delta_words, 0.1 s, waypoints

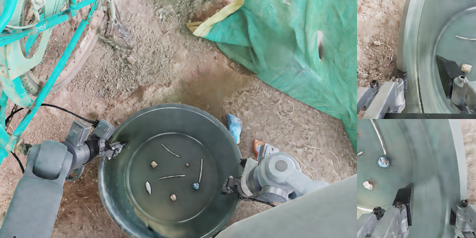R 145 1110 91, -27 96 -8, 91 23 -35, 31. L -171 1101 257, 45 82 36, 81 -20 -55, 31. Camera 1195, 0 96 28, 100 0 0

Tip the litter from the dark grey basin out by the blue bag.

R right 2 down 1 near 1 tipaway 0 close 31 L left 1 tipaway 0 close 31
